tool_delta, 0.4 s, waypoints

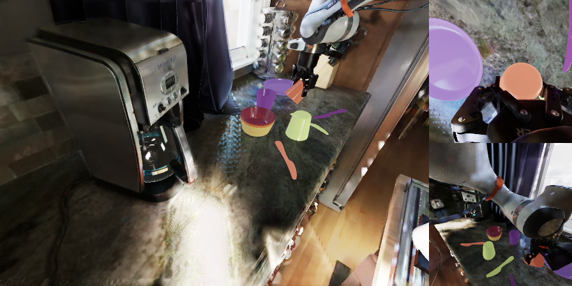R 371 369 849, 0 100 2, 26 2 -97, 68. Camera 428, 1 61 79, 100 -1 0

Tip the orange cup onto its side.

R499518498501464523460
